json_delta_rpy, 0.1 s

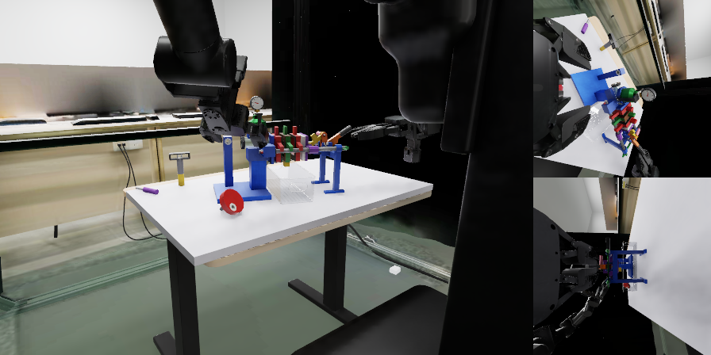R 293 -133 161, 37 91 -17, -93 38 1, 7. L 343 252 161, 63 -54 -55, -69 -71 -9, 82. Camera -407 690 313, 79 -55 -26, -57 -82 0

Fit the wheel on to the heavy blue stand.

{"right": {"grip": 0.08}, "left": {"position": {"x": -5.4, "y": 2.9, "z": -7.5}, "rotation": {"roll": 1.3, "pitch": 0.0, "yaw": 4.0}, "grip": 0.99}}
